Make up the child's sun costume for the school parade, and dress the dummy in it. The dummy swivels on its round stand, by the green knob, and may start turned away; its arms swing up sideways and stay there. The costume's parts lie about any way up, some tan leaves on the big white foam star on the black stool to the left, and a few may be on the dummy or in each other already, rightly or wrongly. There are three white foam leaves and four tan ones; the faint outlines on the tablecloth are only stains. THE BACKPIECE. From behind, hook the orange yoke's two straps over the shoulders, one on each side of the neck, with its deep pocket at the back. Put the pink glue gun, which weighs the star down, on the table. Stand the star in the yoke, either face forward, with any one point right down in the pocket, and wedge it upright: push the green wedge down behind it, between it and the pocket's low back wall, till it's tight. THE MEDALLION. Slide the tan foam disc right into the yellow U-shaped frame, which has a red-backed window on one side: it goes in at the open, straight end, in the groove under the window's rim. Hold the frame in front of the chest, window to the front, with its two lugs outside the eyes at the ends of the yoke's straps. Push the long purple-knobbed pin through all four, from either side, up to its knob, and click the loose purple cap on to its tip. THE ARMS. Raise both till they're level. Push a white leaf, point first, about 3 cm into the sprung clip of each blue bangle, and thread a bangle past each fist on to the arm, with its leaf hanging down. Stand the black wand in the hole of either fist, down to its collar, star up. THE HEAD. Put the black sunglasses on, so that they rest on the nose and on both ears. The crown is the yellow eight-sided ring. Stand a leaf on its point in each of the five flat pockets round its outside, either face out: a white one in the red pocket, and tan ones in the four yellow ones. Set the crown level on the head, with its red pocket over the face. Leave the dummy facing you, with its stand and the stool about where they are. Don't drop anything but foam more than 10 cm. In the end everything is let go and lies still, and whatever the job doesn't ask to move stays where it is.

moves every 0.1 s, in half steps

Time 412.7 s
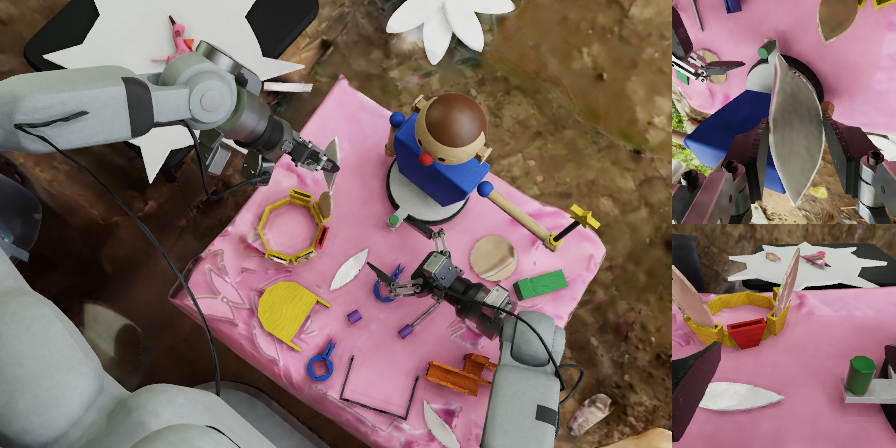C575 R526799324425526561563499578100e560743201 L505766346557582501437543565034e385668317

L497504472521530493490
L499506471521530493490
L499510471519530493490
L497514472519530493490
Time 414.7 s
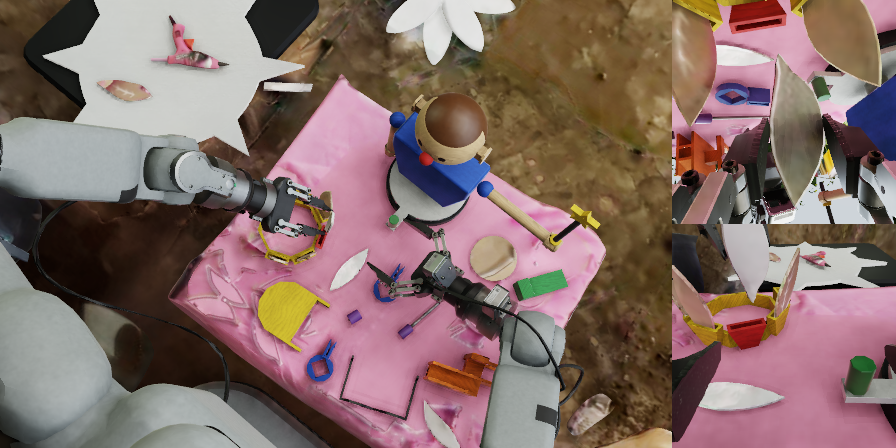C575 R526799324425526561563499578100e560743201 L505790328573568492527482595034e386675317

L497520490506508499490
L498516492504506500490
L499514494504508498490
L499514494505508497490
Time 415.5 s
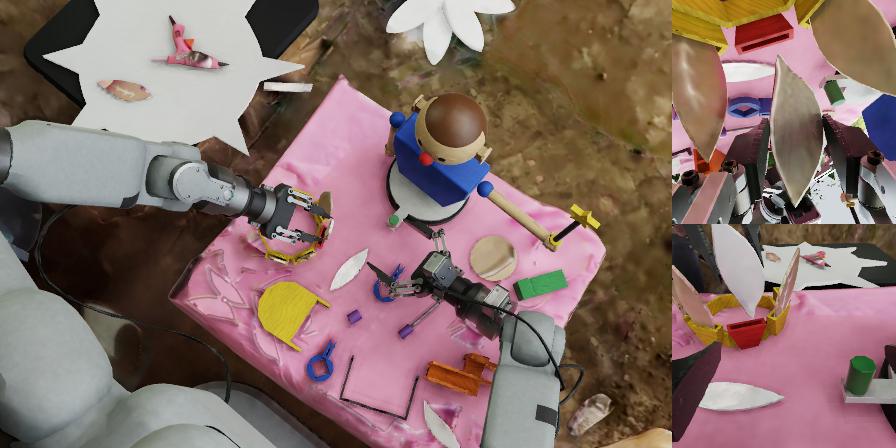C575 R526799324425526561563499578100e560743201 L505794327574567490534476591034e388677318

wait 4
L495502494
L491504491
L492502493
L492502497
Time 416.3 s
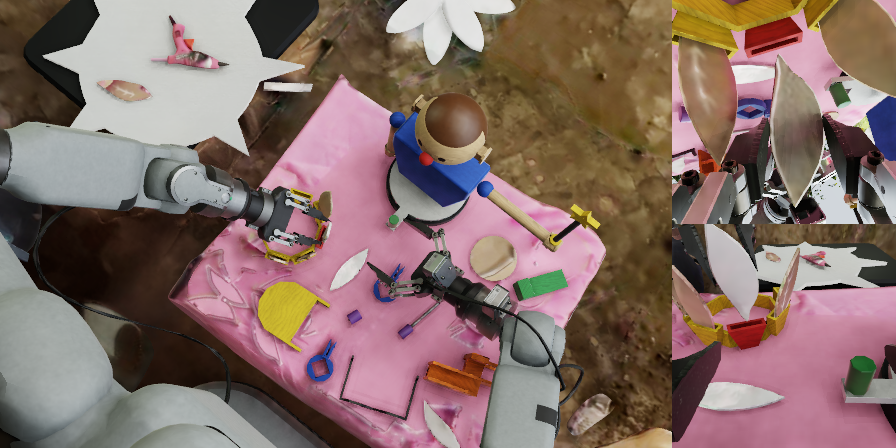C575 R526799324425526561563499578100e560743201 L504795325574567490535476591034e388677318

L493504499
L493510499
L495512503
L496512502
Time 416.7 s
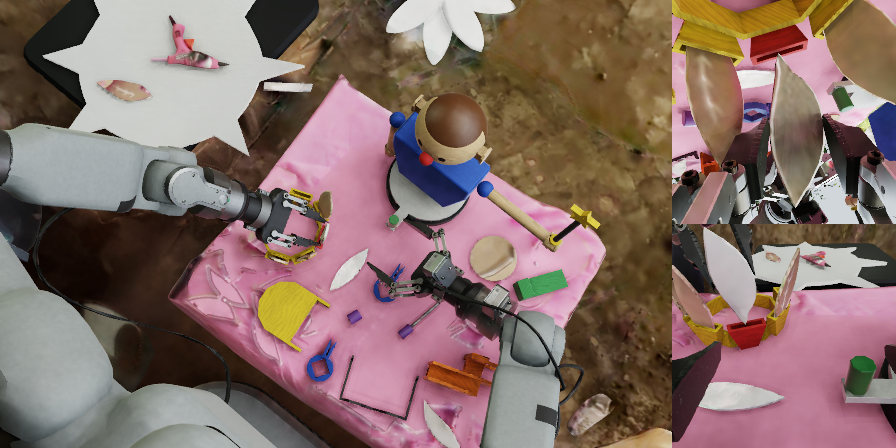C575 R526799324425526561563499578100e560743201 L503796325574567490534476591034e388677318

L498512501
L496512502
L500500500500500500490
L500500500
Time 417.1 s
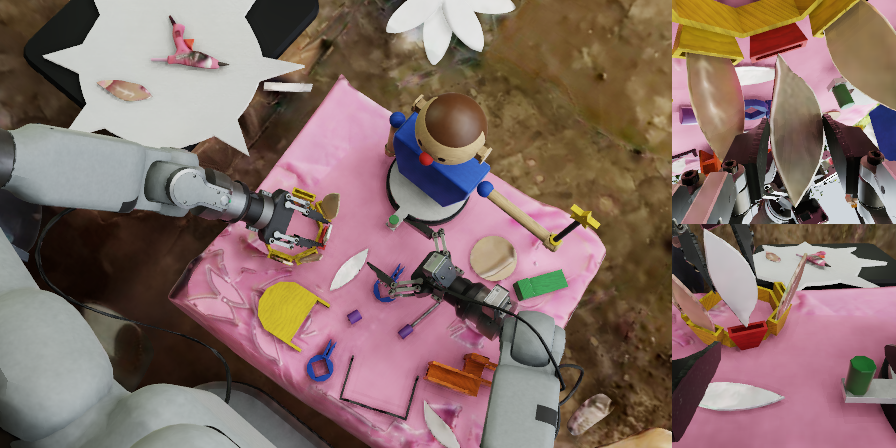C575 R526799324425526561563499578100e560743201 L504796325575566489534476591034e389678319

L498500501
L498498501
hold
hold
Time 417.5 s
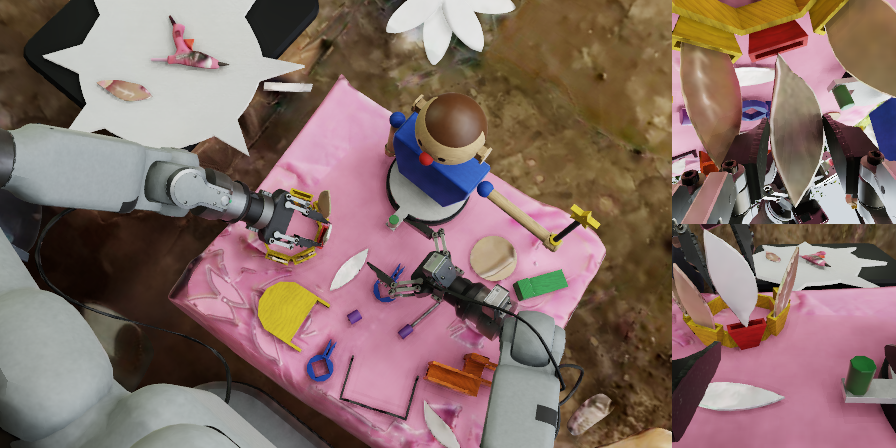C575 R526799324425526561563499578100e560743201 L504796325574566490534476591034e388678319

hold
hold
hold
hold
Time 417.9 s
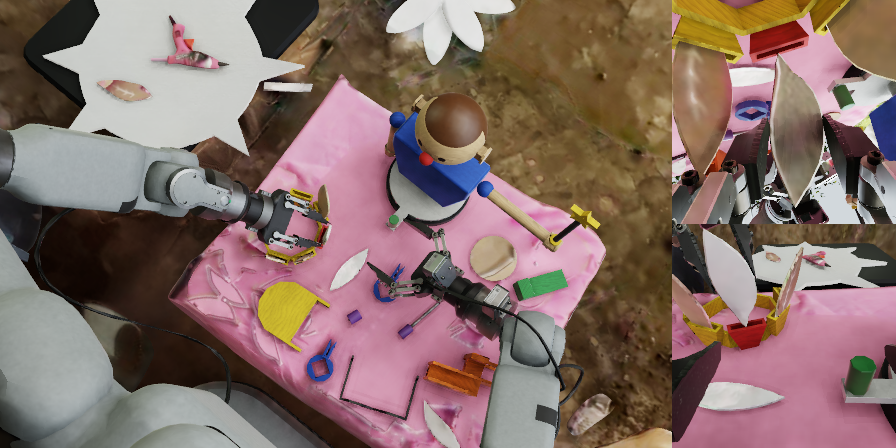C575 R526799324425526561563499578100e560743201 L504796325574566490535476591034e388678318

hold
L500492500
L502484499
L503488501
L505494502
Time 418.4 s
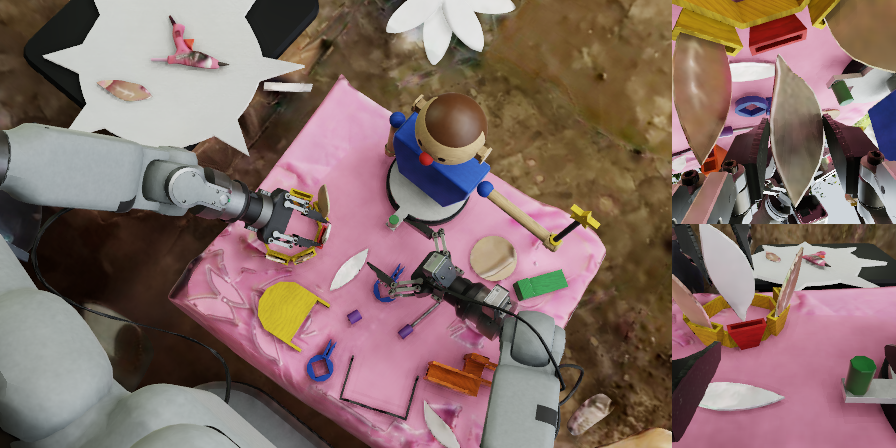C575 R526799324425526561563499578100e560743201 L504795324574566489535476591034e387677318

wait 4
L497500504
L494502505
L492502506
L492508506
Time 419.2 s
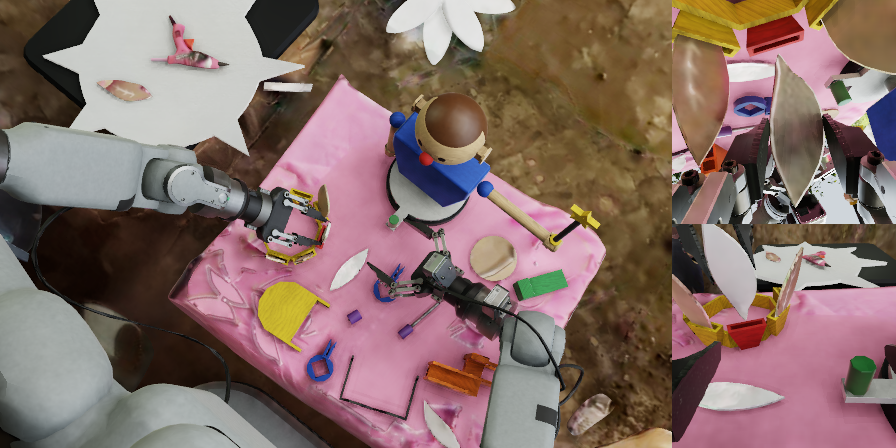C575 R526799324425526561563499578100e560743201 L503795325574566489534476591034e388677318

L495512503
L494516501
L496516497
L495512498
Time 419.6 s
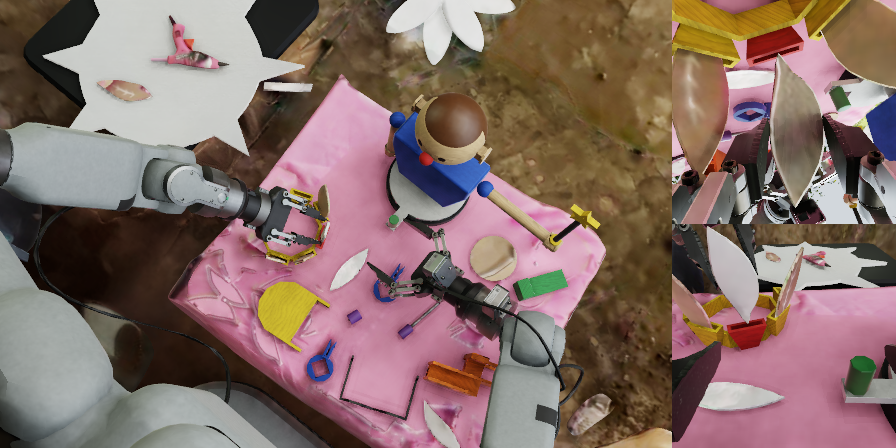C575 R526799324425526561563499578100e560743201 L503796326575566490534475591034e388678318

L495512498
L493518499
L500500500
L500500500500500500490
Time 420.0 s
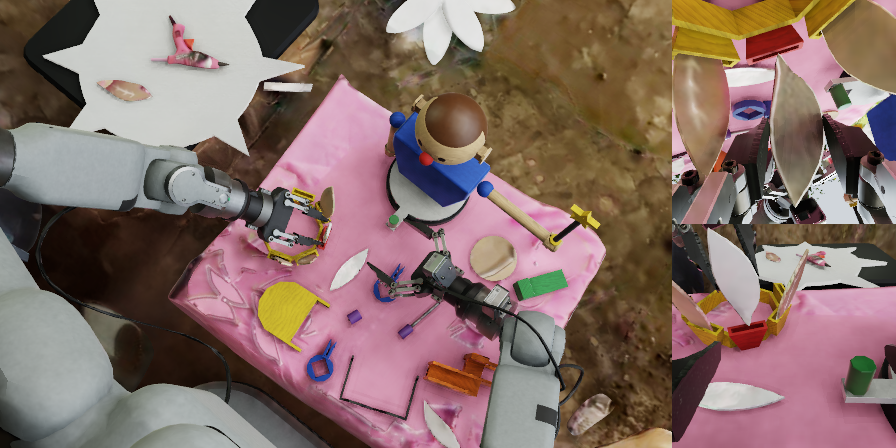C575 R526799324425526561563499578100e560743201 L504796326575565489534475591034e389678319

L497500499
hold
hold
hold
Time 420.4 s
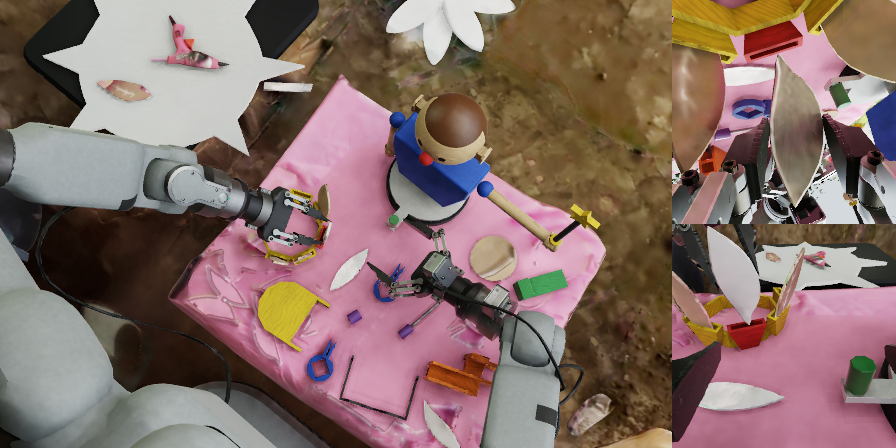C575 R526799324425526561563499578100e560743201 L504796326575565489534475591034e388678318

hold
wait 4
L500494500
L503488501
L504490498
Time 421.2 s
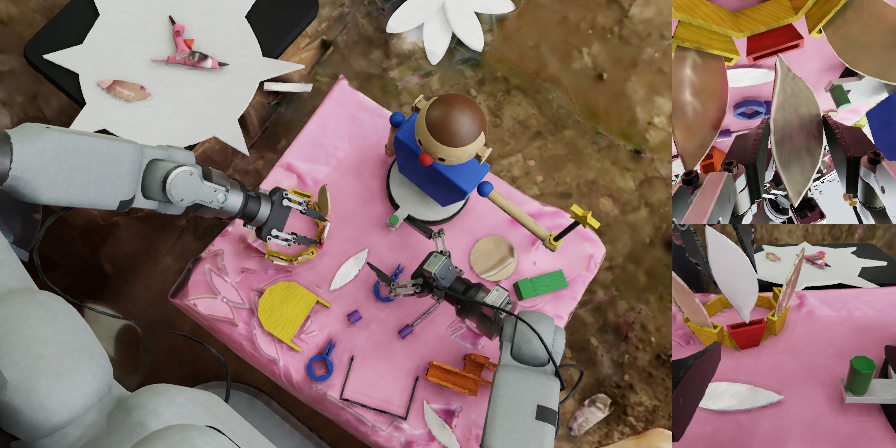C575 R526799324425526561563499578100e560743201 L503796325575565489534475591034e388677318

L506494499
L504496500
L503496501
L503496501
L503496501
L504496500
L504496500
L503496501
L503496501
L503496501
L504496500
L504496500
hold
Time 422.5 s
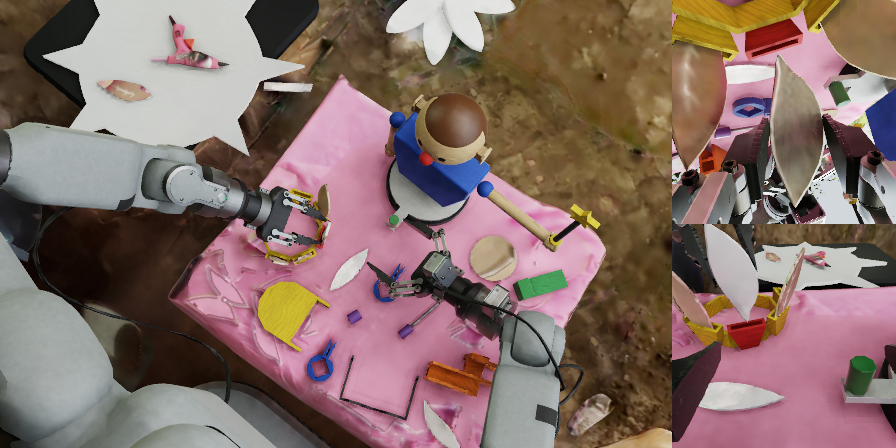C575 R526799324425526561563499578100e560743201 L503795325575565489534475591034e388677318

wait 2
L497500499
L490502498
L492502497
L492508497
L495512498
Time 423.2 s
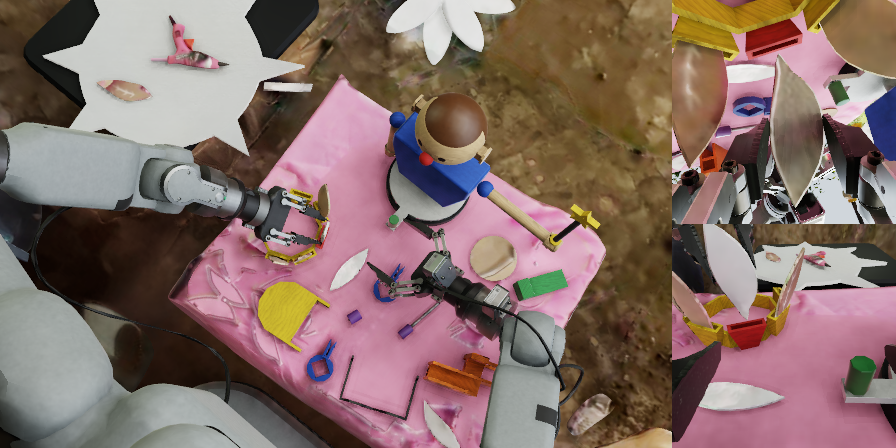C575 R526799324425526561563499578100e560743201 L503795326575565489534475591034e387677318

L495518498
L497518499
L496514497
L500500500
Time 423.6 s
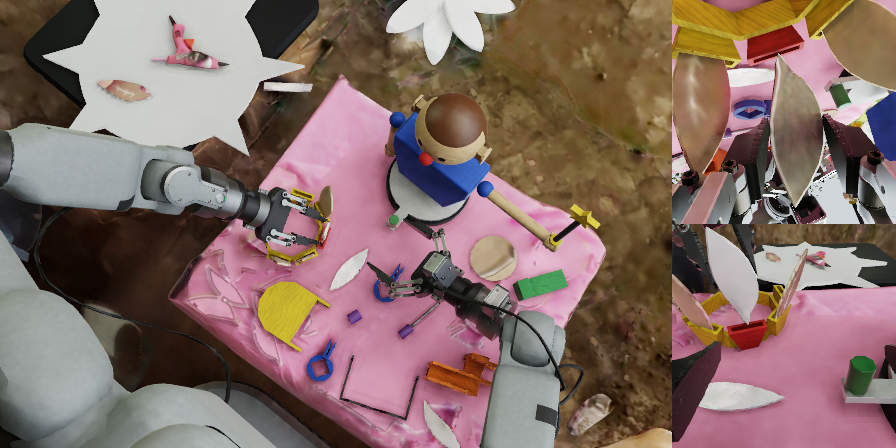C575 R526799324425526561563499578100e560743201 L503796326576564489534475591034e388678318

L500500500500500500490
hold
hold
L498504501
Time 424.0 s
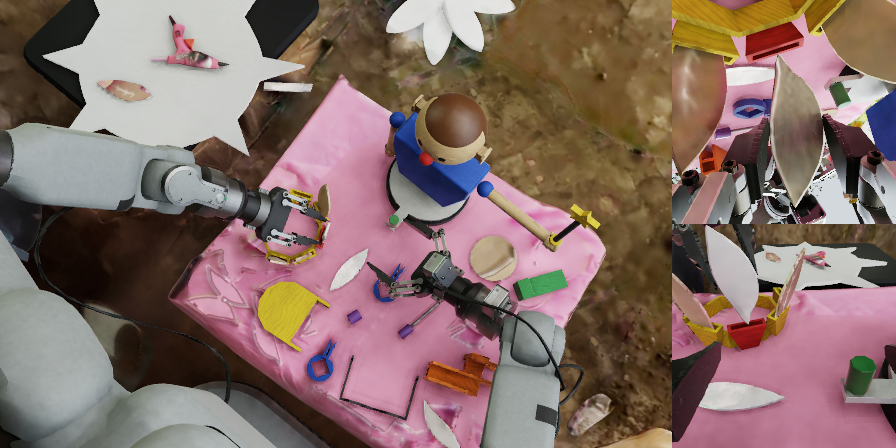C575 R526799324425526561563499578100e560743201 L503796326576564489534475591034e388678318

L498504501
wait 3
L501496497
L501490497
L501492497
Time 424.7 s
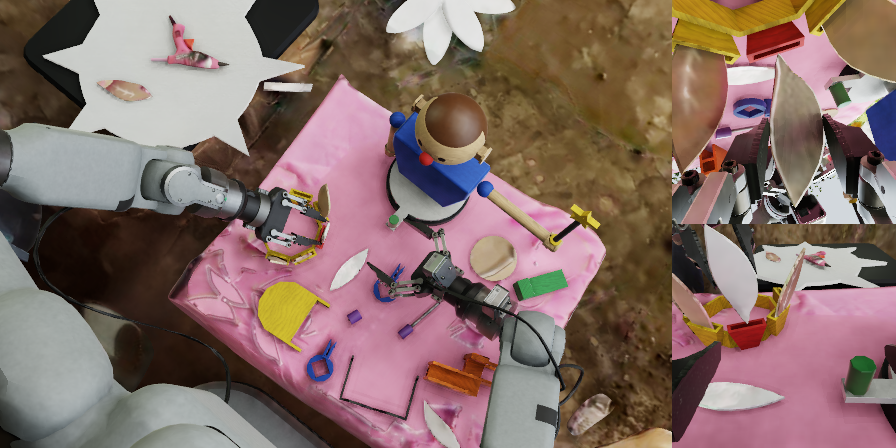C575 R526799324425526561563499578100e560743201 L503796325576564489534475591034e388678318

L500494500
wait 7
L496502502
L492504502
L492508502
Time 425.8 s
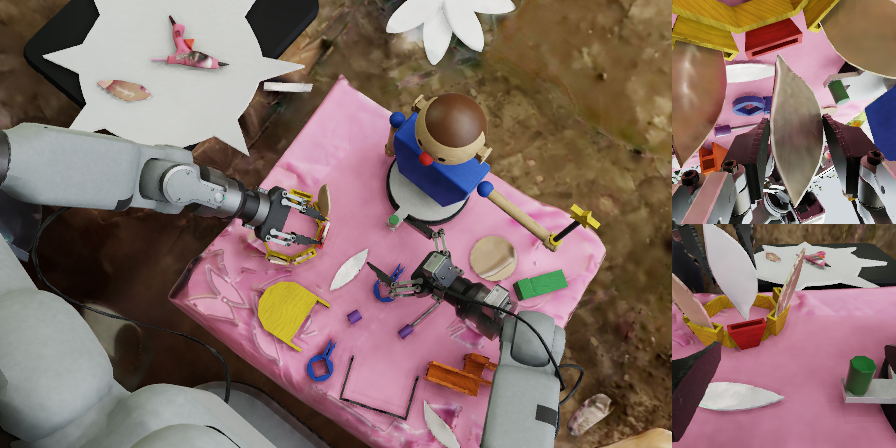C575 R526799324425526561563499578100e560743201 L503795326576564489534475591034e388677318

L492514502
L495516498
L496518497
L496514497
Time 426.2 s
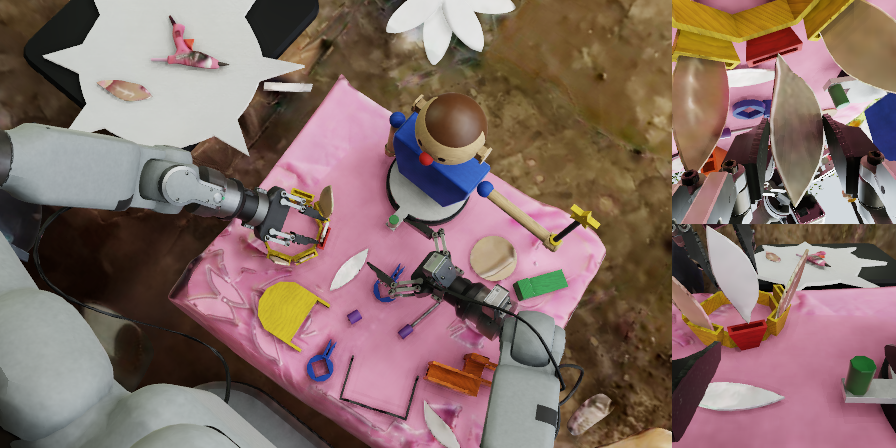C575 R526799324425526561563499578100e560743201 L503796326576564489534474590034e388678318

L500500500
L500500500500500500490
L499500498
hold
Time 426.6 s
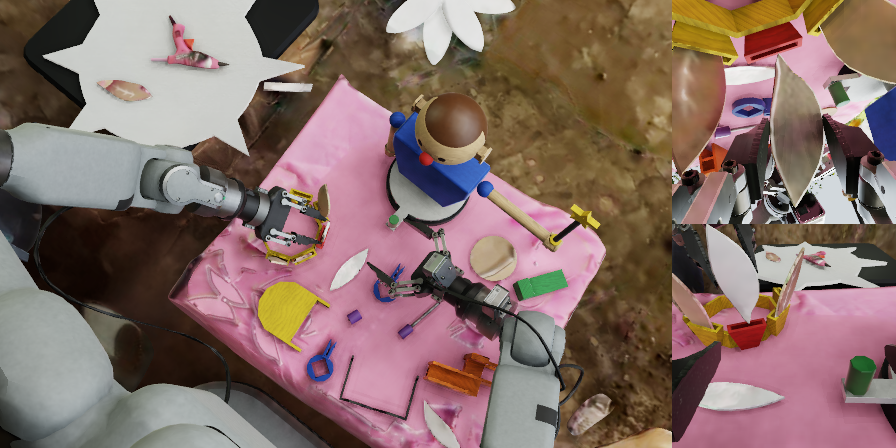C575 R526799324425526561563499578100e560743201 L503796326576563489534475590034e388678318

hold
L496502502
L496502502
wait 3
L499498498
L501492497
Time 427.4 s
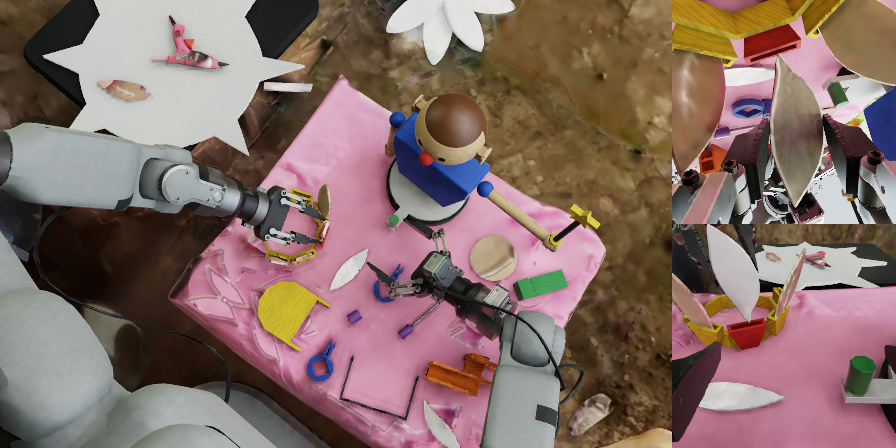C575 R526799324425526561563499578100e560743201 L503796326576564489534474591034e388678318

L501494497
L504496498
L502498499
L502498499
L502498499
L504498498
L504498498
L502498499
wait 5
L501502497
L502504495
L500508496
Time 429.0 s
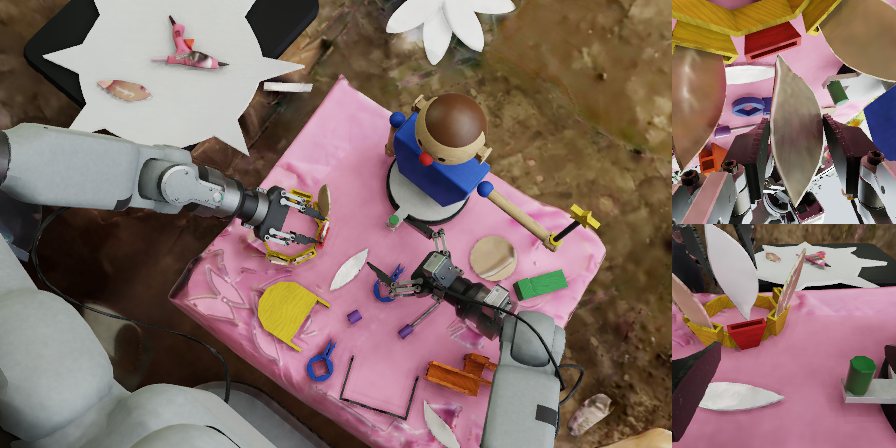C575 R526799324425526561563499578100e560743201 L503795326576564489534474590034e388677318

L500512496
L498516496
L497518499
L497514499
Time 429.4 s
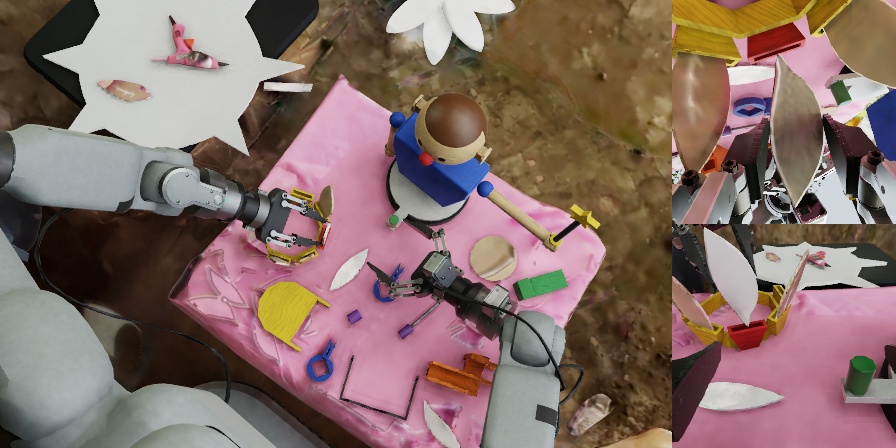C575 R526799324425526561563499578100e560743201 L504796325577563489534474590034e388678318

L500500500500500500490
L500500500
hold
hold
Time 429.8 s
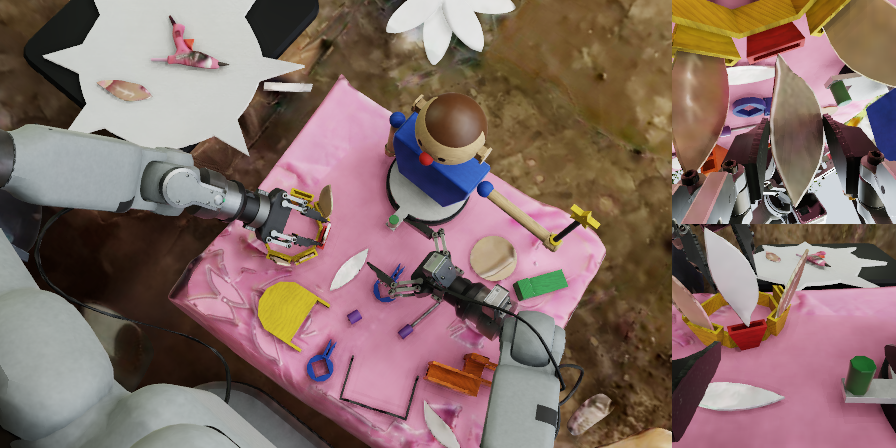C575 R526799324425526561563499578100e560743201 L504796325577563489534474590034e388678318

hold
L502496499
L502488499
L502490499
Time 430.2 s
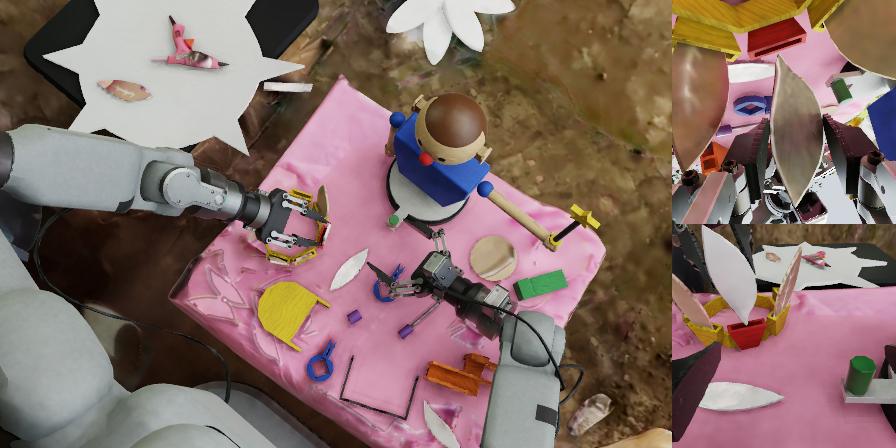C575 R526799324425526561563499578100e560743201 L504796325577563489534475590034e388678318

L501494502
hold
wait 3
L500502500
L500506500
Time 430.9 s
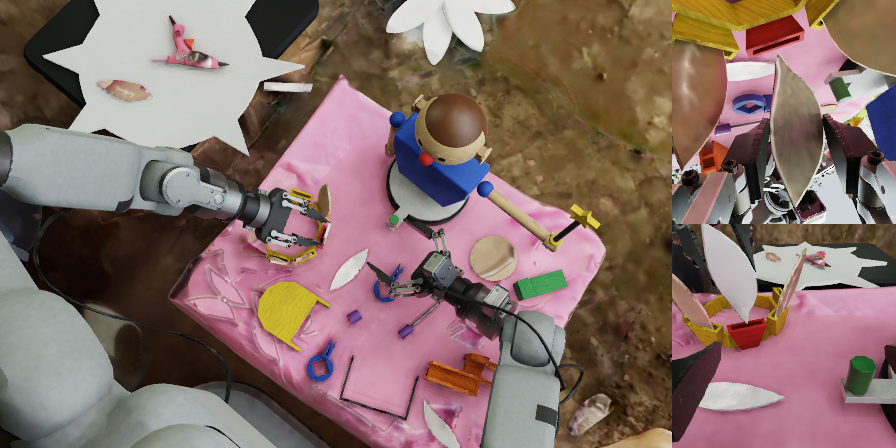C575 R526799324425526561563499578100e560743201 L504795325577563489534474590034e388678318

L500510500
L498514501
L497516499
L497518499
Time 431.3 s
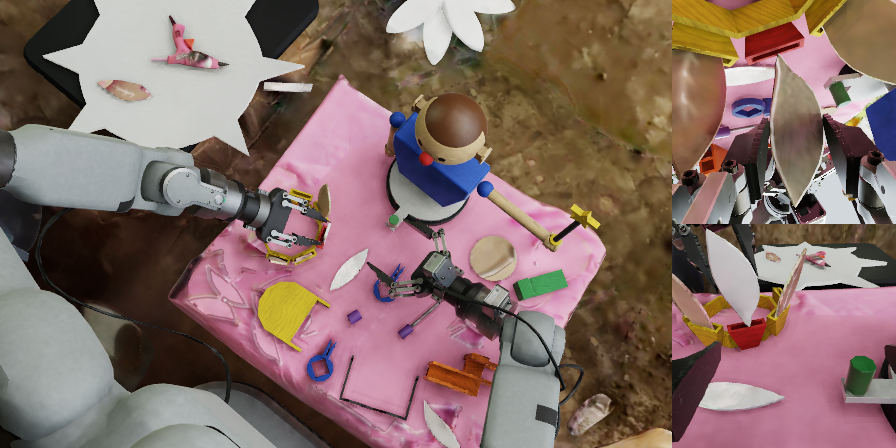C575 R526799324425526561563499578100e560743201 L504797325577563489534474590034e389679319

L496514497
L497514499498500501490
L497516499
L496514497498498501490
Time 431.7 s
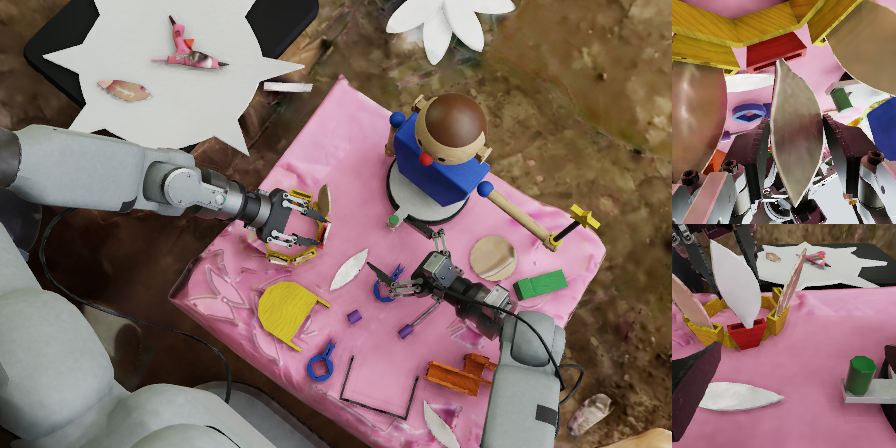C575 R526799324425526561563499578100e560743201 L503799326577563489534475591034e390680319

L496516497496498502490
L497516499496496502490
L497516499
L496518497
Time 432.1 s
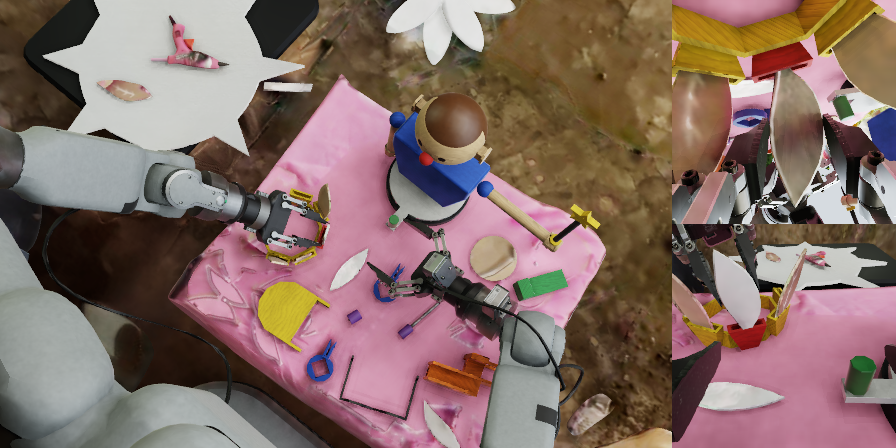C575 R526799324425526561563499578100e560743201 L503801326577563489532476592034e390681319

L497518499496498502490
L497518499
L497512499
L496508497
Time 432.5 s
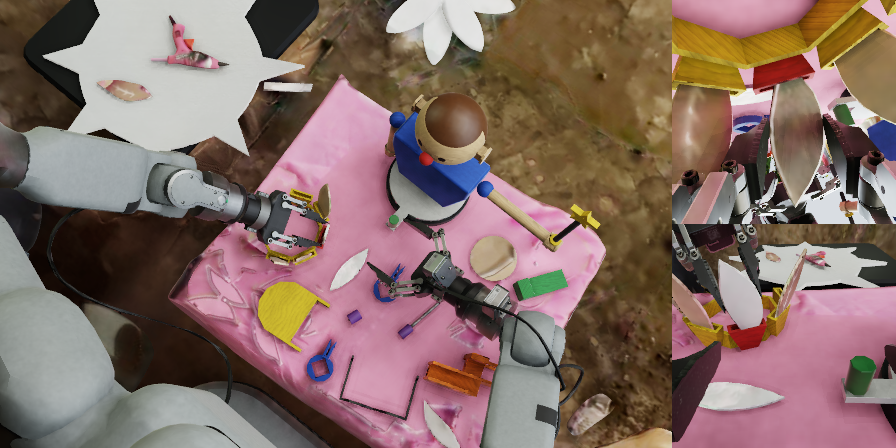C575 R526799324425526561563499578100e560743201 L503803326577563489531477592034e391682320

L498504496
L497504495
L497504495
L498504496
L498504496
L497504495
L498504496
L498504496
L498504496
L498504496
L498504496
L498504496
L498504496
hold
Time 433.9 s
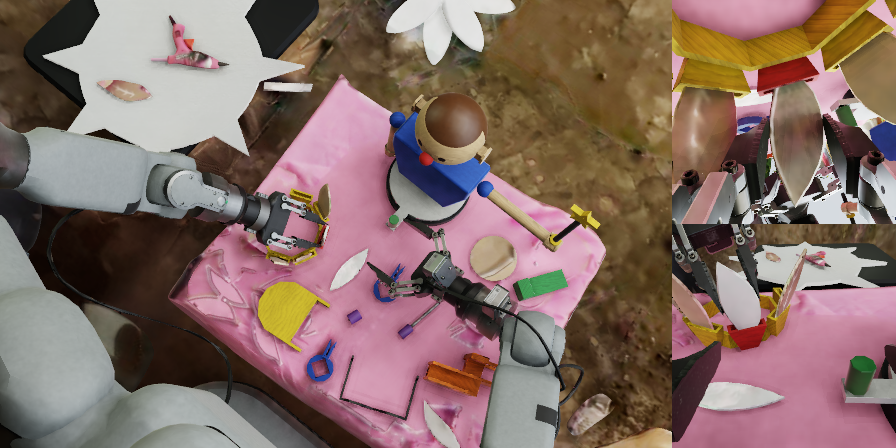C575 R526799324425526561563499578100e560743201 L503803326577563489531478592034e391682320

hold
hold
hold
R478492489500516500500 L500500500500500500514
R457484477501530502500 L500500500500500500513
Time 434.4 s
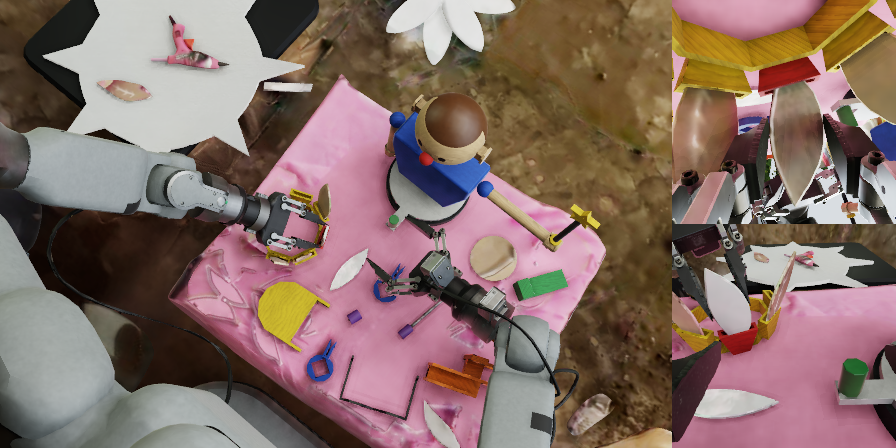C575 R527798325429526565567499574100e559744197 L503803326577563489532478592035e391682320

R442472454501532502500 L484486504500500500511
R453458452500532500500 L467472506
R500500500500500500500 L500500500
R500500500500500500500 L500500500
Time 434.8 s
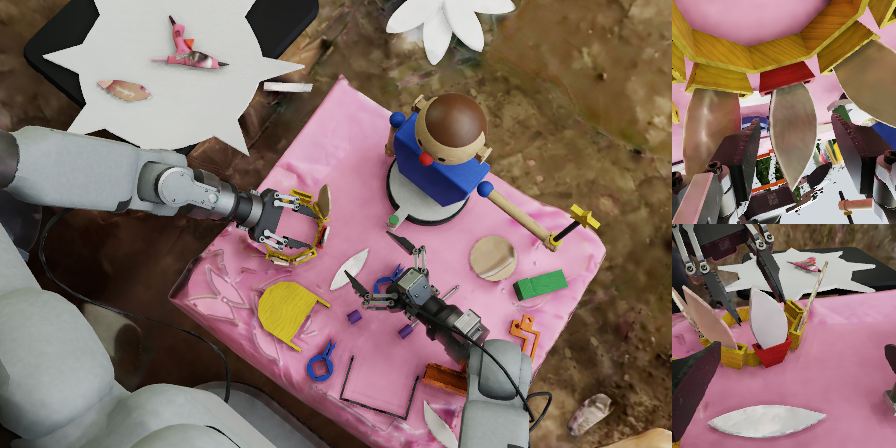C575 R521796322434525571573500568100e554747185 L501802326577563489531478592045e389680319

R552500538499516494500 L498496496
R510506493497508499500 L486496507
R496500497
hold
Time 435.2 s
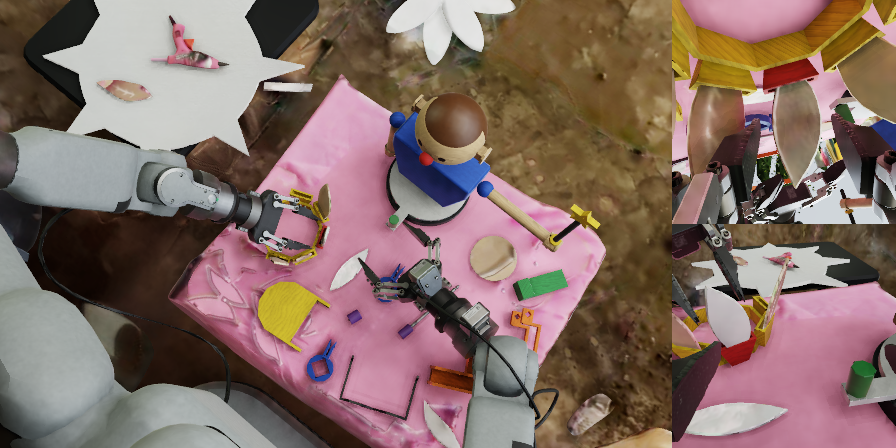C575 R525796324438527574577499564100e555746186 L499801326576563489531478592045e389680319

hold
hold
R502488499 L483484502
R502478499 L464470505
R502474499 L461462529501494497515
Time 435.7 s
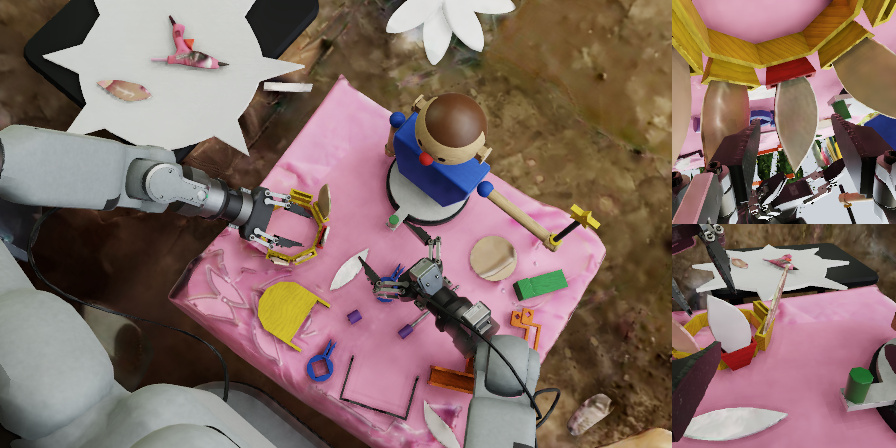C575 R525794324438527574577499564100e555746185 L495798327577563489531478593047e386676317

R502476499 L469458548503488496515
R500480500 L478466545503488496511
R502490499 L496474552502486495500
Re514494497 L506480564503482492500
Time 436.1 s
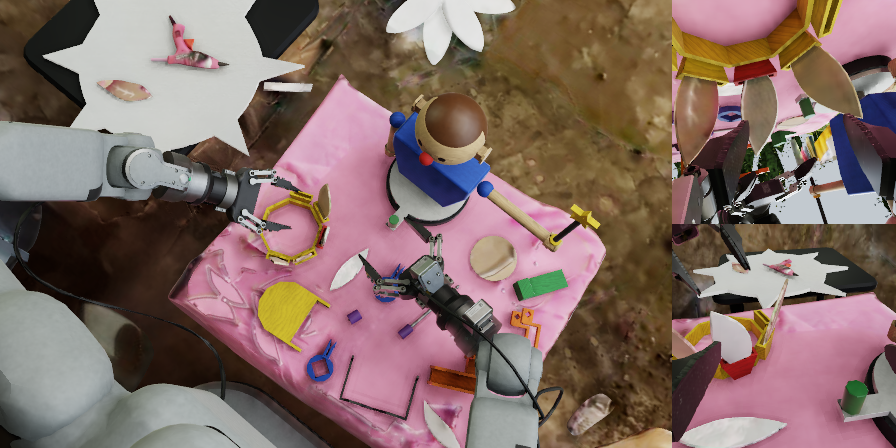C575 R525790324438526574577500564100e556746184 L492792337579561497522477595060e382673314

Re517494498 L509480581505478493500
L505488554504486495500
L506488551504486495500
L508486563503482494500
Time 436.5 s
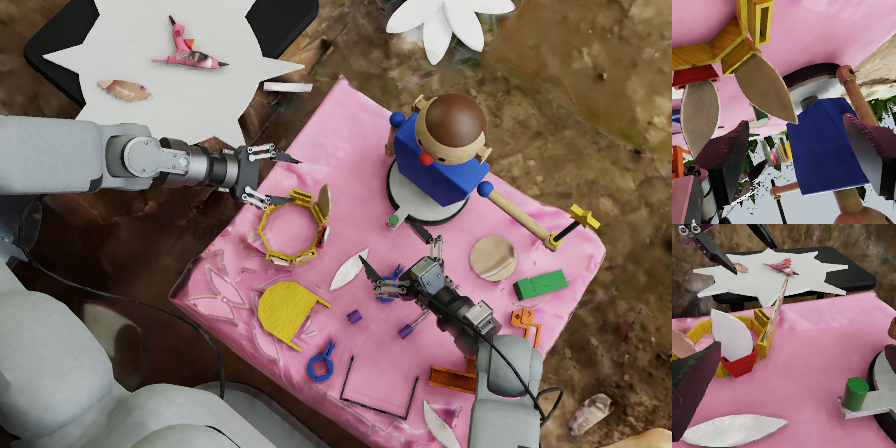C575 R525791324438527574577500564100e557745183 L492789348581558508509474596060e382673314

L508482577504478491500
L507488553503486494500
L506488551503486496500
L509484565503482494500
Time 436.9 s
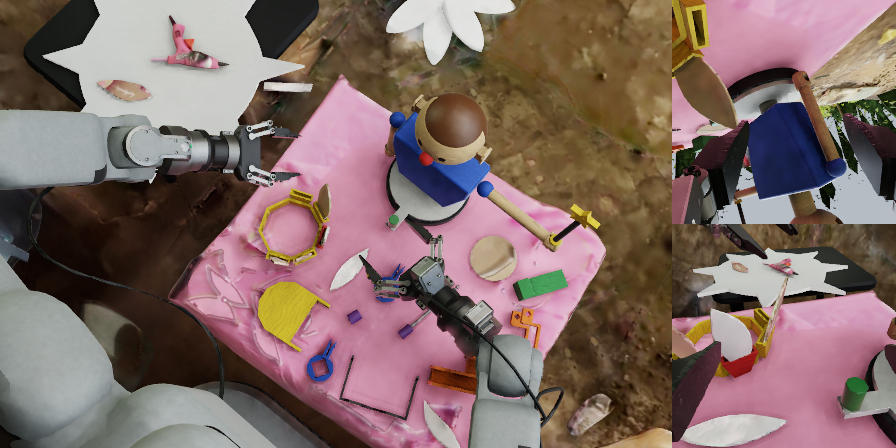C575 R525791324438527574577499564100e558745183 L493787360582554519496472596060e383674315

L509480579505478493500
Re512496501 L506488551503486494500e502514499
Re512494501 L504488550503486494500e501514497
L499488564503480494500
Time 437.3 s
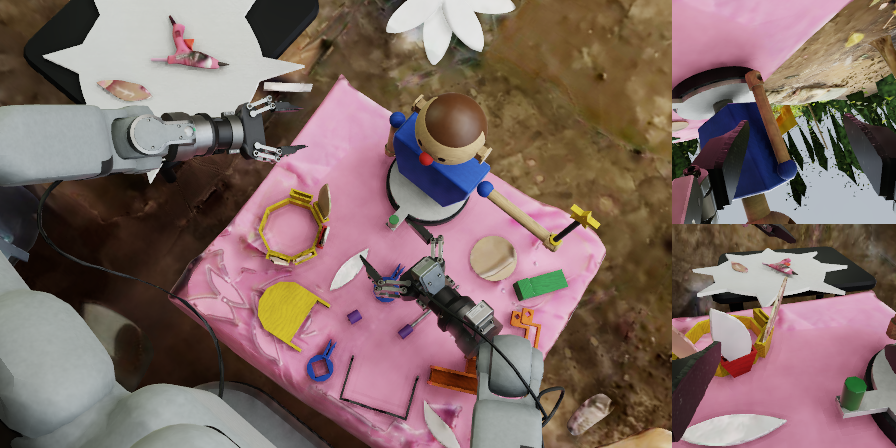C575 R525791324438527574577499564100e559745183 L494783372581550530484470594060e384676315

L501482576503476494500
L501488549502486495500
L499488550502486495500
L494486566503478494500
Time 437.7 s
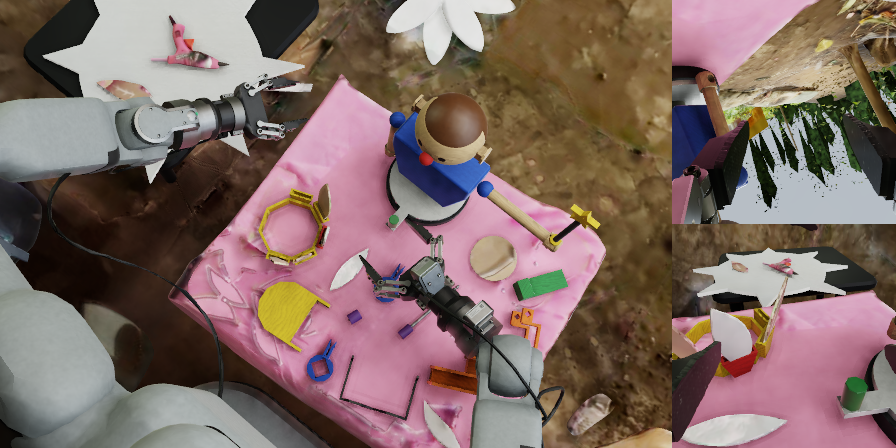C575 R525791324438527574577499564100e559745183 L494781383579546541470470591060e385677316

L493482578504474491500
L497490547502486495500
L491490548502486495500
L485486562501478493500
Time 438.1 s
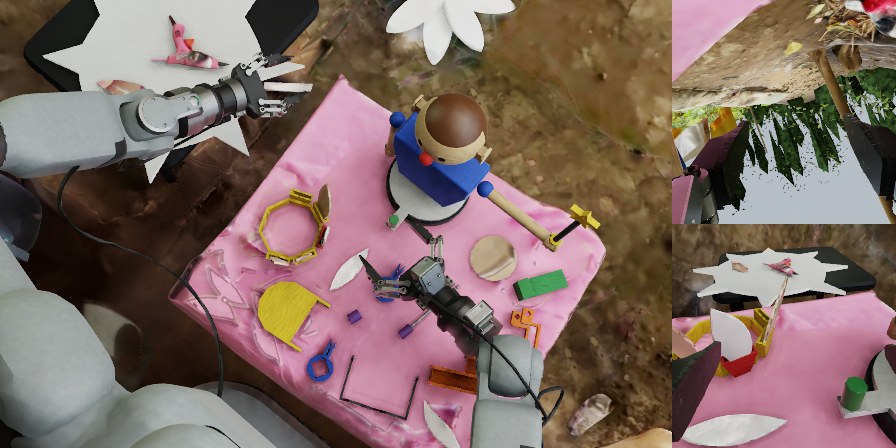C575 R525791324438527574577499564100e559745183 L492779393575543550459471587060e387679317

L483484572503474492500
L480486569503474492500
L475486569501474493500
L474488563501476493500
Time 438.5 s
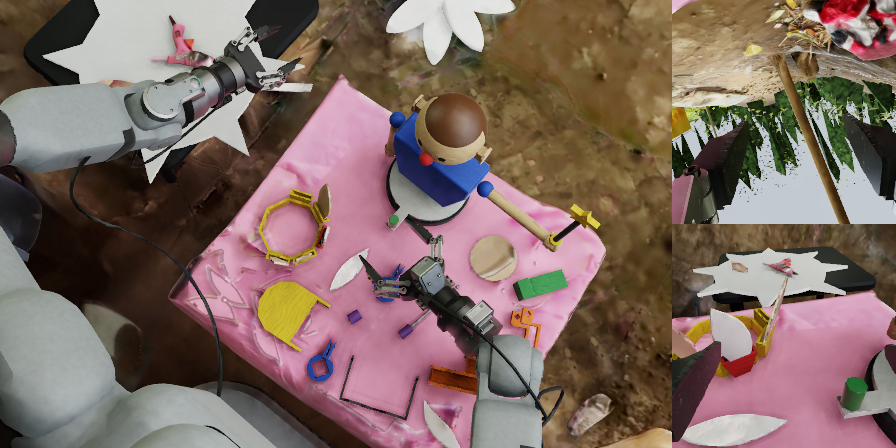C575 R525791324438527574577499564100e559745183 L488776407567538563443473577060e389681318

Re512496501 L472486562503474492500e504522498
Re512496501 L468486564502472490500e505524497
L467490558500474491500
L463492558499474494500
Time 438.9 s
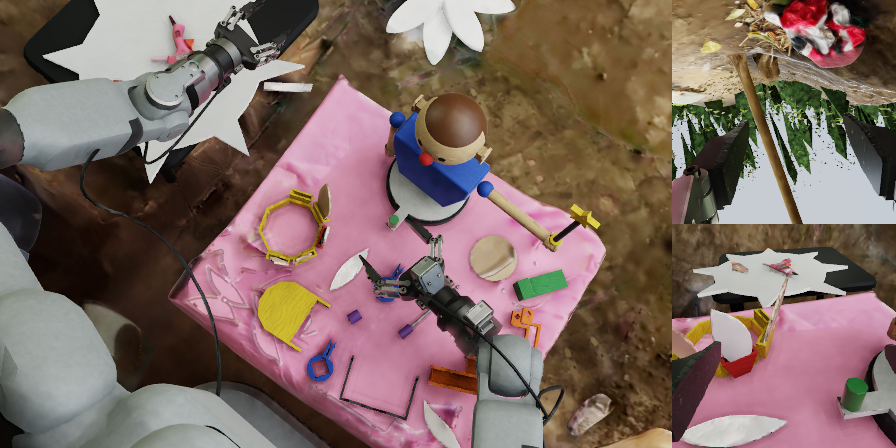C575 R525791324438527574577499564100e561744183 L481773420555534576426477564060e390684318

L459492560498472492500
L463490551500476491500
L461492550500474491500
L451496553498470492500
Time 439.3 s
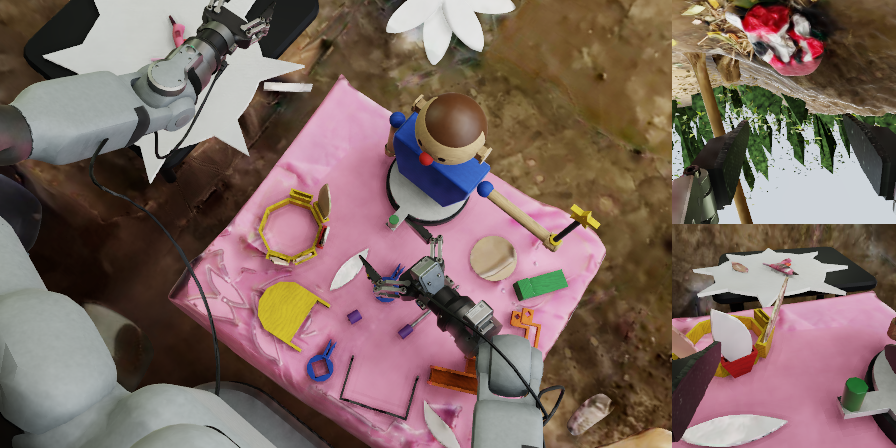C575 R525791324438527574577499564100e561744183 L472771431542532585414482549060e392686319

L462498540499478494500
L459500537498476492500
L446504544497468490500
L462502531497476495500
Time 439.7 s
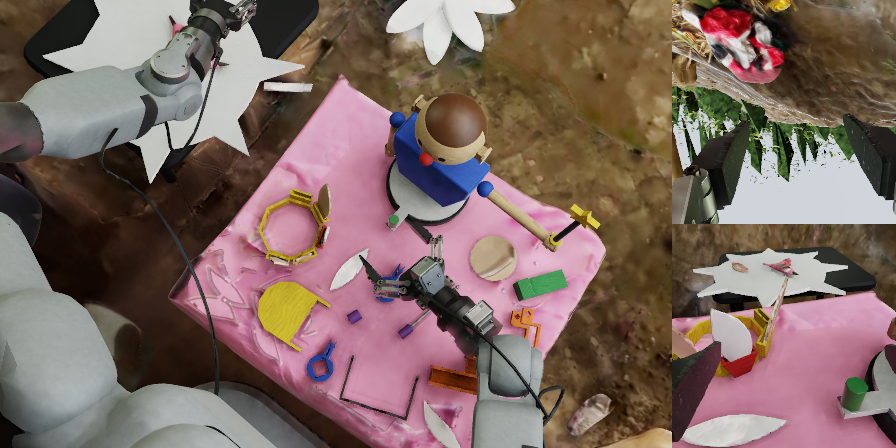C575 R525791324438527574577499564100e561744183 L463771439527532591406488532060e394689320

L458506527496476493500e507520496
L442510532494468489500e509524495
L457510522496478493500
L456510516496478493500
